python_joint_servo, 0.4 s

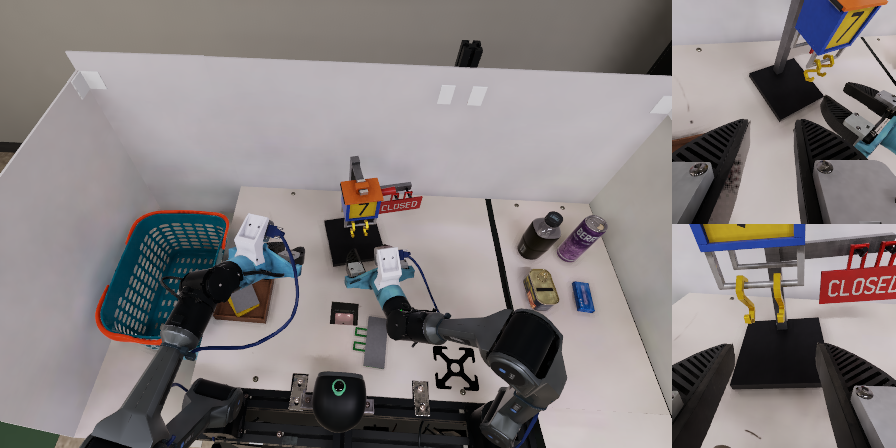R joints 53 98 -39 52 -45 -22, 356 -20 119, 90 30 -33, 28 -96 -10, 67. L joints -12 56 -45 -30 37 21, 290 162 222, 68 -43 -60, -36 -90 24, 35. Camera -142 44 952, 57 2 -82, 6 -100 1
right.servo_j([0.927, 1.718, -0.673, 0.901, -0.786, -0.381])
right.gripper.move(0.067)
left.servo_j([-0.210, 0.974, -0.791, -0.526, 0.641, 0.375])
left.gripper.move(0.035)

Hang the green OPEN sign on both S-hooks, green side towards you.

right.servo_j([0.839, 1.630, -0.692, 0.677, -0.363, -0.111])
right.gripper.move(0.069)
left.servo_j([-0.134, 1.009, -0.784, -0.812, 0.871, 0.378])
left.gripper.move(0.021)
